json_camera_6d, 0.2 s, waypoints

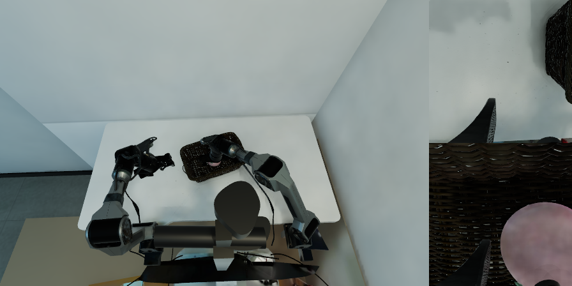R 2 90 1125, -5 39 92, 96 -24 16, 92. L -225 106 952, 30 30 91, 89 -42 -16, 99. Camera 1044, -2 -52 -85
{"right": {"position": [0.002, 0.090, 1.125], "rotation": [-0.280, -0.888, 0.365, 0.959, -0.237, 0.159], "gripper": 0.092}, "left": {"position": [-0.225, 0.106, 0.952], "rotation": [-0.331, -0.859, 0.390, 0.895, -0.417, -0.160], "gripper": 0.099}}

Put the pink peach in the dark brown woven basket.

{"right": {"position": [0.006, 0.068, 1.070], "rotation": [-0.276, -0.898, 0.343, 0.958, -0.228, 0.174], "gripper": 0.093}, "left": {"position": [-0.225, 0.106, 0.952], "rotation": [-0.331, -0.859, 0.390, 0.895, -0.417, -0.160], "gripper": 0.100}}
